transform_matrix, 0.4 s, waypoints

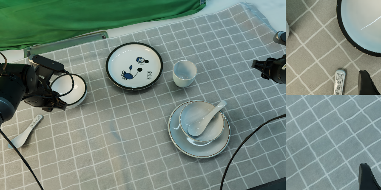R 333 -428 134, 57 -22 -79, -49 -86 -11, 27. L 417 186 94, 25 -3 -97, -59 -79 -13, 26. Camera 11 26 766, 47 -13 -88, -26 -97 0
right matrix: 0.657 -0.494 0.570 0.333 -0.455 -0.862 -0.222 -0.428 0.601 -0.113 -0.791 0.134; gripper: 0.027
left matrix: 0.763 -0.595 0.255 0.417 -0.609 -0.793 -0.027 0.186 0.218 -0.134 -0.967 0.094; gripper: 0.026

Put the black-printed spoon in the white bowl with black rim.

right matrix: 0.656 -0.494 0.570 0.334 -0.456 -0.862 -0.222 -0.428 0.601 -0.115 -0.791 0.134; gripper: 0.026
left matrix: 0.718 -0.687 0.114 0.397 -0.676 -0.727 -0.118 0.263 0.164 0.008 -0.986 0.077; gripper: 0.034
